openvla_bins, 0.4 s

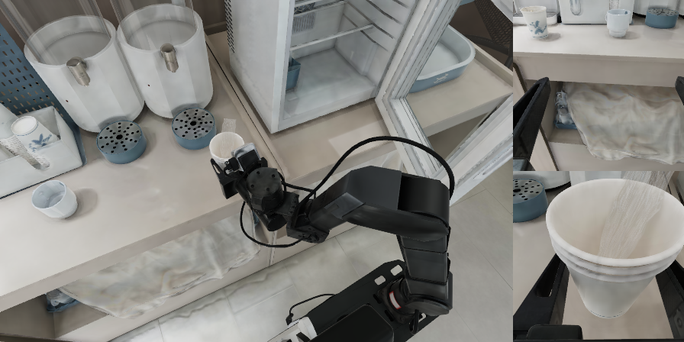R -62 -30 662, -54 -62 56, 84 -46 29, 64. L -288 370 411, -50 -74 45, 86 -43 26, 101. Camera 666, 0 -54 -84

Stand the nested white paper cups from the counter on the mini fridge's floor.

169 113 137 128 133 136 159 128 128 128 128 128 128 254
